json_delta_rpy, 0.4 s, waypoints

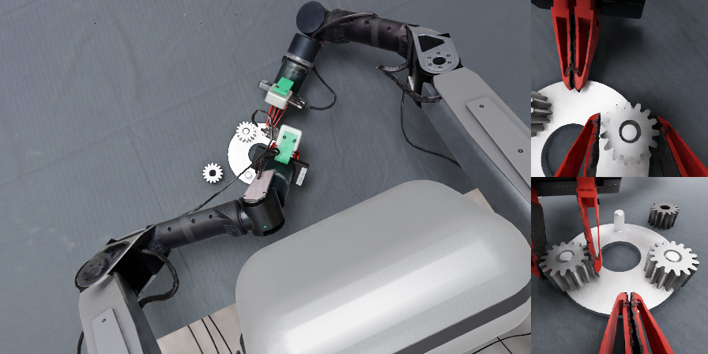R 400 -67 16, -55 72 -43, 79 61 1, 0. L 335 -69 25, 45 -47 -76, -73 -69 -1, 42. Camera 201 46 900, 12 -6 -99, -44 -90 0

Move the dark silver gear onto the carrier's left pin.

{"right": {"position": {"x": -2.1, "y": -0.3, "z": -4.9}, "rotation": {"roll": -0.7, "pitch": -0.1, "yaw": 0.1}}, "left": {"position": {"x": 1.1, "y": -0.5, "z": 14.9}, "grip": 0.29}}
